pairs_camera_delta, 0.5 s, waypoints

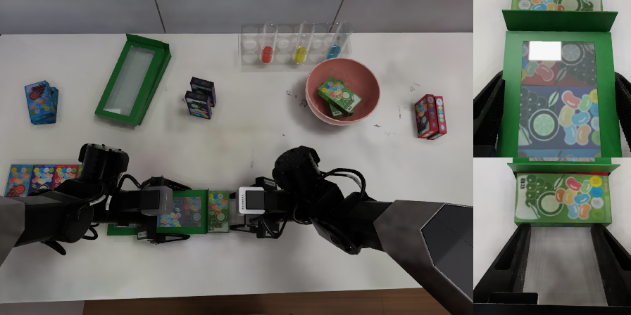R -2 105 602, -79 19 58, -1 -95 30, 52. L -103 107 605, 79 18 58, 1 95 -31, 86. Camera 622, 0 -31 -95

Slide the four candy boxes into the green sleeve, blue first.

R: position x=-17 y=+0 z=+0 rotation rx=-0.3 ry=+0.1 rz=-0.2 grip=-1 | L: position x=+0 y=+0 z=+0 rotation rx=+0.2 ry=-0.4 rz=-0.2 grip=-2
